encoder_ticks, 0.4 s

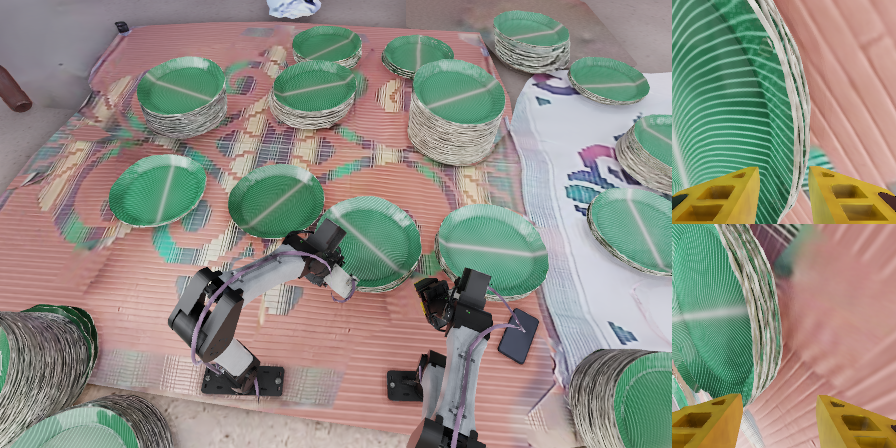R joints -21 40 30 -50 -30 48, 196 -216 117, 59 31 -75, -65 -37 -66, 40. L joints -37 87 57 -36 1 92, 272 18 90, 30 -26 -92, -71 58 -40, 27. Camera -185 -5 982, 57 2 -82, 3 -100 0
1807,2498,2387,1481,1707,2591,40,1623,3040,2691,1643,2062,3092,27

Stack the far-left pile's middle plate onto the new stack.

1706,2611,2529,1414,1780,2384,40,1624,3014,2708,1597,2060,3086,28
